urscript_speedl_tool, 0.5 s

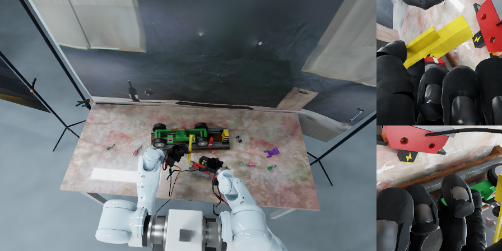R 62 1101 440, -86 50 6, -25 -32 -91, 31, tips -33 -121 202, -8 -161 191, -6 -127 125, 12 -123 117, 18 -112 91. L 7 1067 515, 99 -11 12, 3 86 51, 11, tips 0 135 206, 11 144 192, 4 121 123, 13 120 110, 29 119 94. Camera 1274, 0 84 54, 100 0 0

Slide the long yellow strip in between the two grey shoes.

speedl(in_tool([0.003, -0.011, 0.027, -0.21, -0.87, 0.63]), a=5) # right
rq_move(175) # right
set_thumb([0.000, 0.000, 0.000]) # right
set_index([0.000, 0.000, 0.000]) # right
set_middle([0.000, 0.000, 0.000]) # right
set_ring([0.000, 0.000, 0.000]) # right
set_little([0.000, 0.000, 0.000]) # right
speedl(in_tool([0.000, 0.000, 0.002, 0.01, 0.00, -0.01]), a=5) # left
rq_move(255) # left
set_thumb([0.000, 0.000, 0.000]) # left
set_index([0.000, 0.000, 0.000]) # left
set_middle([0.000, 0.000, 0.000]) # left
set_ring([0.000, 0.000, 0.000]) # left
set_little([0.000, 0.000, 0.000]) # left
